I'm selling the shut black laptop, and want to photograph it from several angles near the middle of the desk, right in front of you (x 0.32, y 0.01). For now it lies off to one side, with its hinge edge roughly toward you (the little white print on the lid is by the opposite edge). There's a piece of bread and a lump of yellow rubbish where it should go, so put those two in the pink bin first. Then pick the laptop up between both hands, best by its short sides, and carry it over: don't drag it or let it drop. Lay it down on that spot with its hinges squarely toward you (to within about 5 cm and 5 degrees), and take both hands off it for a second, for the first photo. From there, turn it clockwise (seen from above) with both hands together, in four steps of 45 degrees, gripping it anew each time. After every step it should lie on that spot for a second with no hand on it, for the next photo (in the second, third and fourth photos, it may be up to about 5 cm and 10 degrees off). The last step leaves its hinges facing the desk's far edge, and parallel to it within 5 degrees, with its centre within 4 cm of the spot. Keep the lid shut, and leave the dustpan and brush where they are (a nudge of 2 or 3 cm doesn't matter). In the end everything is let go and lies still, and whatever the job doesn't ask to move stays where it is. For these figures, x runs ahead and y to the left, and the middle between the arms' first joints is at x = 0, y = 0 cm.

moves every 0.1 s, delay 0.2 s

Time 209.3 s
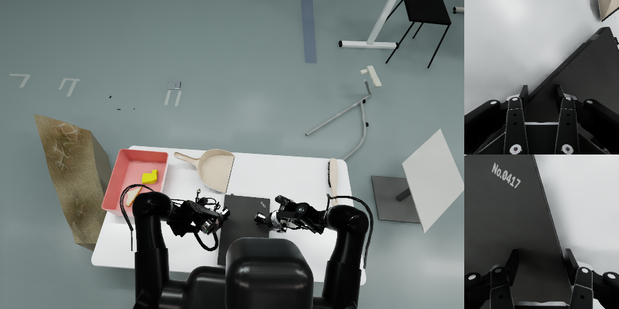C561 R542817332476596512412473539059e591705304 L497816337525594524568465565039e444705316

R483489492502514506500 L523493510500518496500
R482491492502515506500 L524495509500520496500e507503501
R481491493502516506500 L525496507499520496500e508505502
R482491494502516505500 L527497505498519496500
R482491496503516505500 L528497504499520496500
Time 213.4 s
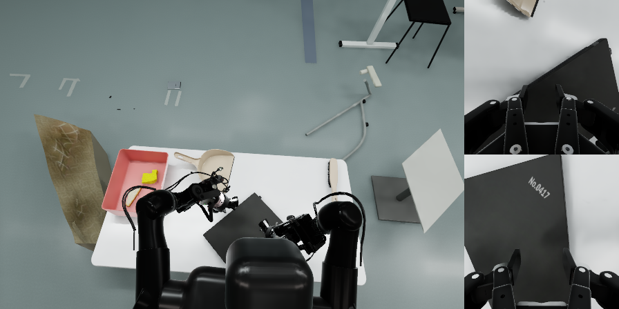C561 R542810323481595525447469579052e581692303 L503810346531595508591468526044e445705316

R508500533503487501495e511505500 L491500470498481501508e494491498
R508500531502487501500e511507501 L491501469498482501505e496493498
R506500530501487502495 L490501471499482502507
R507500531502487501500 L490501470498482502505
R508501531502487501500 L491501469498482502507
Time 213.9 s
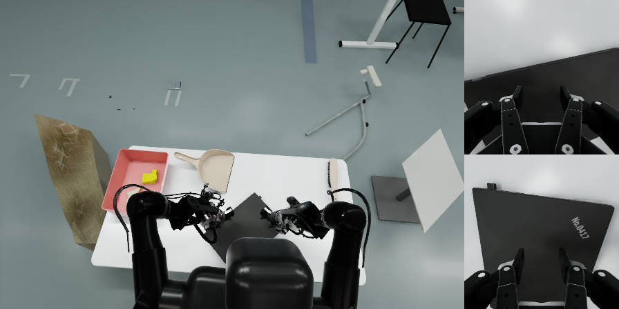C561 R544809336473594522431465564046e583693303 L498810333525596515579471554054e440703315

R507501530502487501500 L491502469498481502505
R507502527502488501495 L493502471498483501507
R506502523502490500495 L494502475498486500505
R505502519501492500500 L495502479498489500500e518489503
R503501511501495500500e505511501 L497500489500495501500e520486503
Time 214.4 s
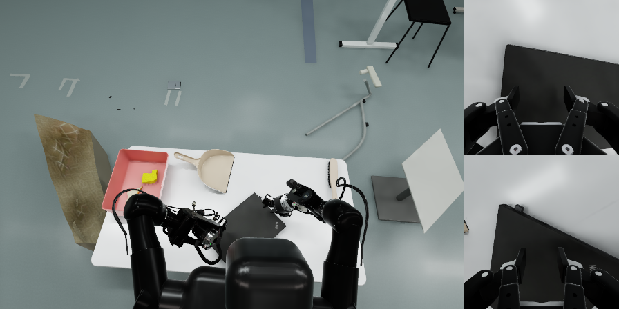C561 R547809351465592517419462544040e584699305 L492811318516597520555475580065e438706315

R503502509501496500500e506511501 L498499494501497501505
R501501509500496501500 L498500492500495501505
R502501510500496501500 L498501489499495501500e512496502
R500501507501496500500 L498500491500496501500e513495502
R501501507501497500500 L498500492500496501500
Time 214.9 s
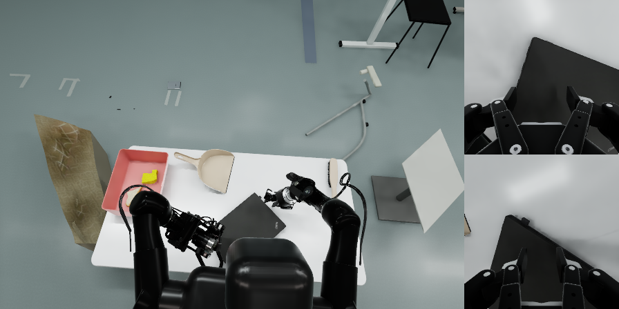C561 R549809356463592515416461537039e585704306 L490811314512597520547476585069e443704315

R500501507500496500500 L499501492500496500500
R501501507500496500500 L499501491499496500500
R500501505 L499501493e513493501
R501502502 L500500497e512492500
Re505503499
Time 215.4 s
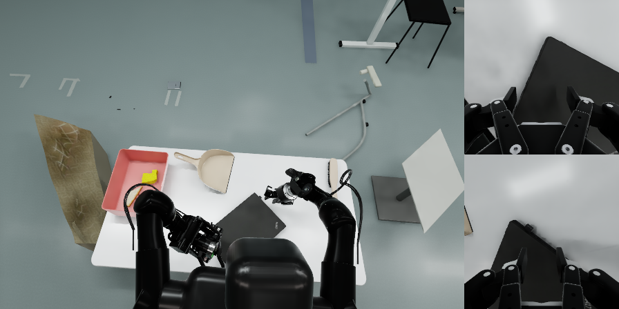C561 R549809360462592513414460531039e584707306 L489811310510597521540477589069e446703316

Re505502499
hold
hold
hold
hold
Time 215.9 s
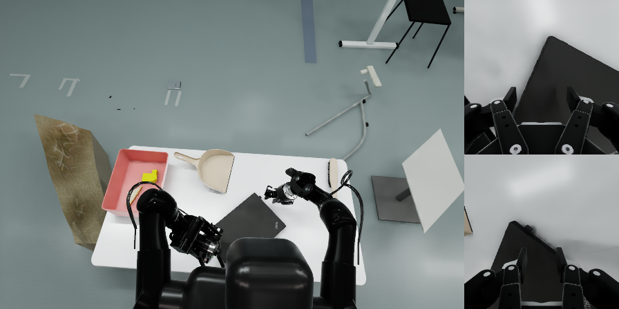C561 R549809360462592513414460531039e585709306 L489811310510597521540477589069e449701316

hold
hold
R498511500500500499500 L501511500
R497521500500500497500 L502521500
R495523496 L503523501e520512502
R496519496 L503519502e523506501
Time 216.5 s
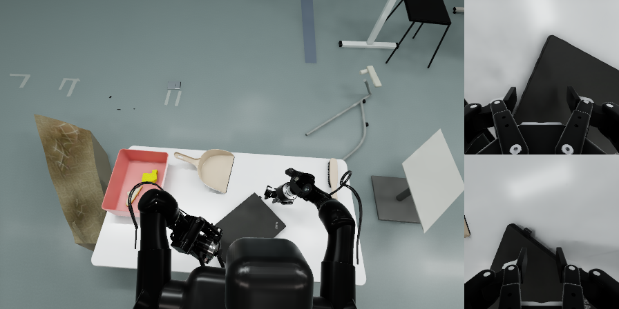C561 R549812360463592513413461531039e584710306 L489813310510597521541477588069e450703316

R497512496 L504511505
R496507495 L504506505
R494503494e505503499 L505503505
R493502493e506503499 L505502505e515495499
R491501494499500502500 L506500506502500499500e515493499
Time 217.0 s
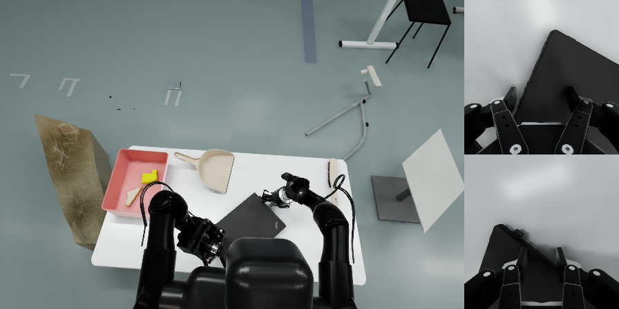C561 R547819358466593513412463530039e582716307 L491820312509597520541478589069e457706316

R492501494498499502500 L505498509503501499500
R488501491497498503500 L507497510503500499500
R485501489497497503500 L509495513503500498500
R482500487497497503500 L511493515504500497500
R479499485497497504500 L513492518505500496500
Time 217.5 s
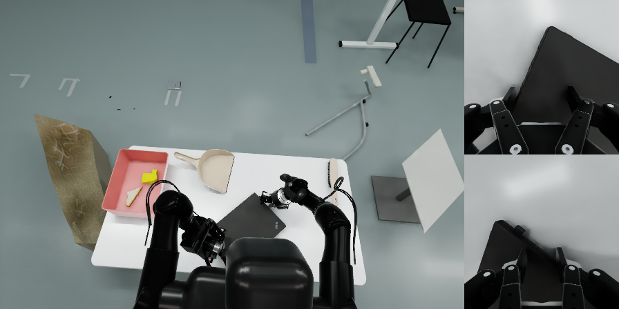C561 R546819358465593513412463530039e583716306 L492821312509597521541477589071e461704316

R479494486497497504500 L512488517505500496500
R480490486496498505500 L512484516505500496500
R483488486496501505500e510493498 L512483519505503496500
R486489484497503505500e515492497 L511484521505506496500e501482497
R489490481497508506500 L509487525505511496500e499482496
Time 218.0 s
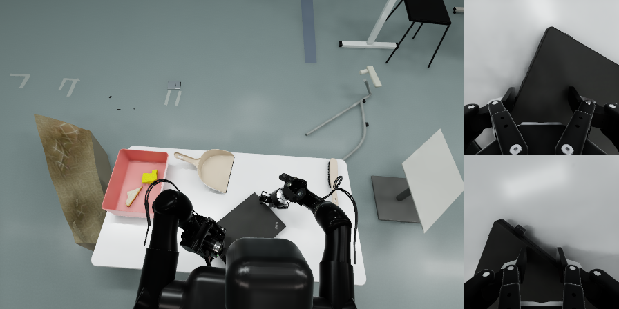C561 R546817357467593513412464530040e584714306 L492818313509597521541478588073e460702316

R492492477497511506500 L507489528504515496500
R494493474497513505500 L505491532504516496500
R494493473498514505500 L505492534505517496500
R493494472498515505500 L507493534504517496500
R492494471498515506500 L508493532504517496500e489496499
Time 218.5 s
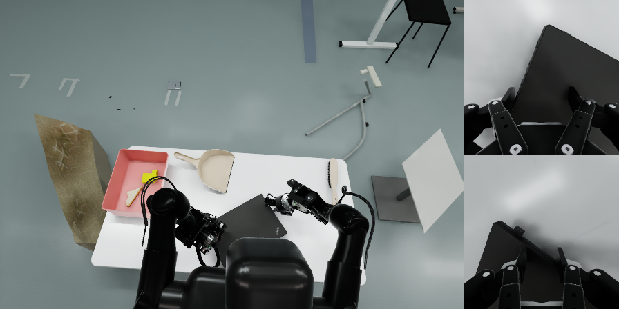C561 R552815351471593522422464551040e594707303 L490816320514597517563478574073e459695314

R490493472499514506500 L510493532504518496500e488498500
R488492473499514506500 L512494529502517496500
R486492474499514506500 L514494526502517496500
R484491476500514506500 L515494525502517496500
R482493479500511506500 L516496521502515496500e495505502
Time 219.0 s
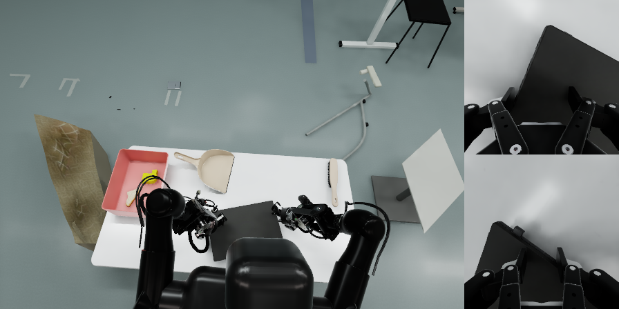C561 R557815341478593530441463572040e601704300 L488816329519597512582478554073e456694314

R480495482500509506500 L517498518501513496500e494508502
R480497488501505505500 L518500512500508495500
R479498492501502505500 L518501508501505495500
R479498496501499506500 L518502503500503495500
R479499499501497506500 L518502501500502495500
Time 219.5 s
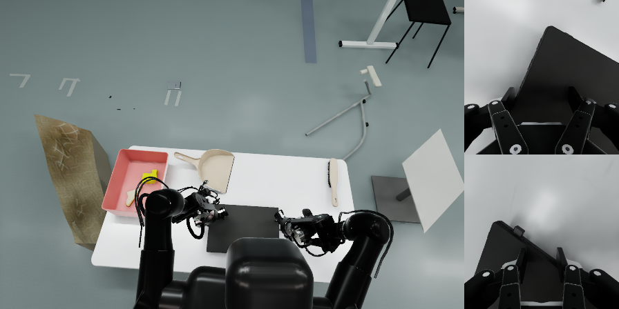C561 R559815333485593534458463583040e604706298 L489817337520598509591478535073e455696315

R480498501501497505500 L516501501500501495500
R482498501501497505500 L514501500500501496500e493507501
R486499501501498504500 L510501500500500496500e491506501
R490499501501498503500 L507500501500498497500
R495500500500499502500 L503500502
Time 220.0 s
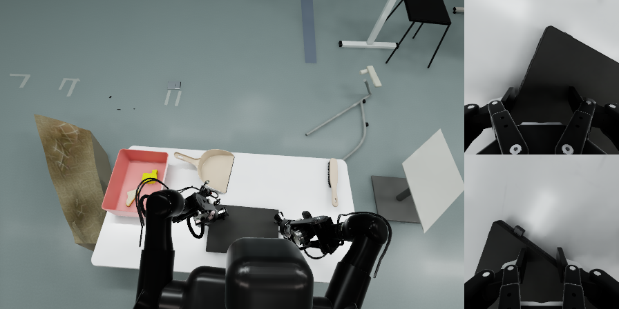C561 R558818332485593534460463584040e605708298 L489820337520598508592478533073e455699316

R499501499 L500501502500499499500
R502497499500500501500 L496497501
R506493500e500489499 L492493502e487495499
R508486500e502482497 L490486502e485489497
R510481500 L491482502
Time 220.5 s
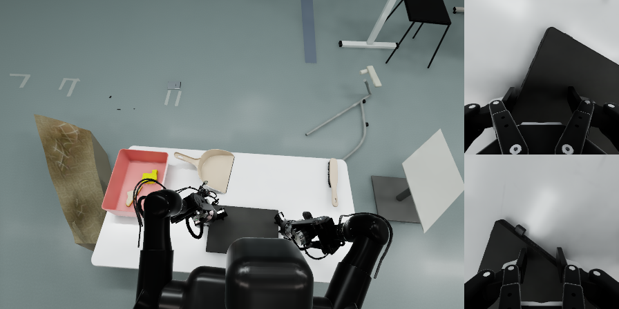C561 R559818331483593533460463584039e606707298 L488820337521597508591478534071e452699315

R511472499 L490472502
R514465499 L485464502
R522459500 L477458504
R529457500 L471456505
R520473501 L481472505
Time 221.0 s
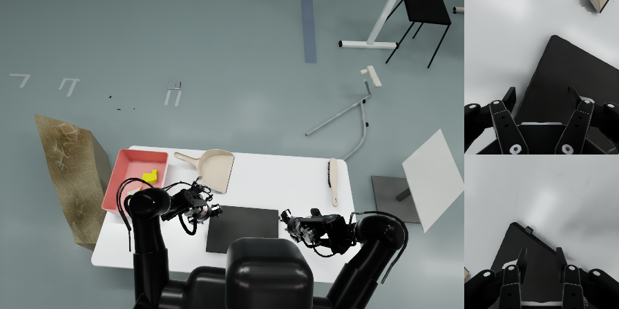C561 R566803331483593533459463584039e610696292 L481805337521597507591478534071e445689312

R506490502 L494489504e488495494
Le494501499
hold
hold
hold
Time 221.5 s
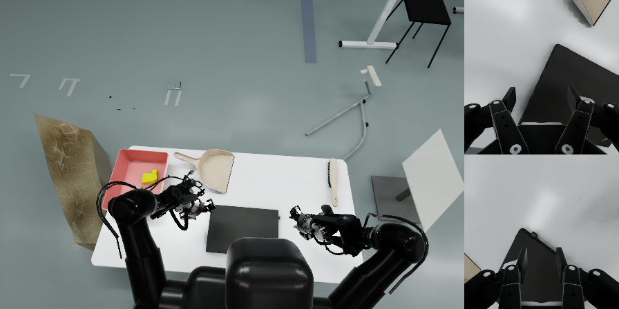C561 R571796331483593534460462584039e614689285 L476798339521597508591477534071e439682308

hold
hold
hold
hold
hold
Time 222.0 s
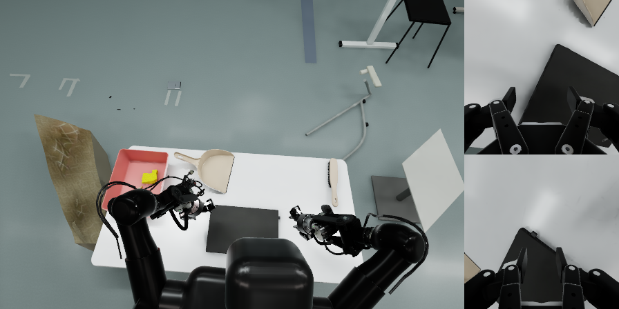C561 R571796331483593534460462584039e614689285 L476798339521597508591477535071e438682308

hold
hold
hold
hold
hold
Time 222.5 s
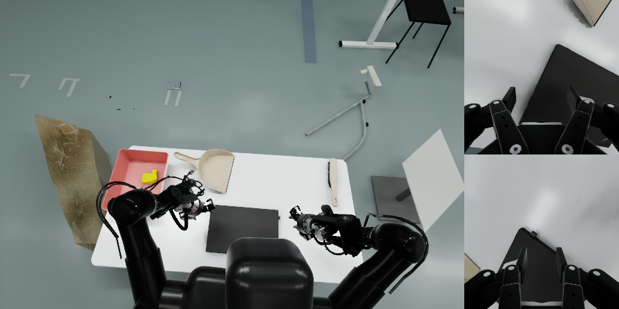C561 R571796331483593534460463584039e614689285 L476798339521597508591477535071e438682308

hold
hold
hold
hold
hold
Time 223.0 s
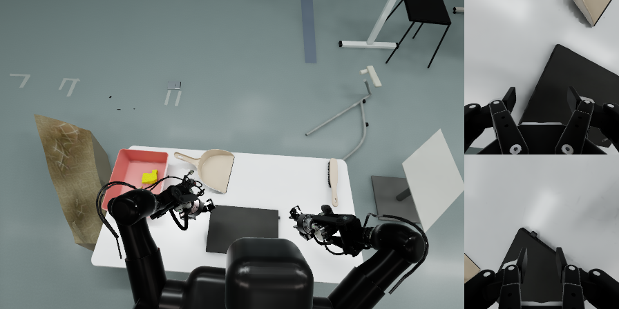C561 R571796331483593534460463584039e614689285 L476798339521597508591477535071e438682308

done
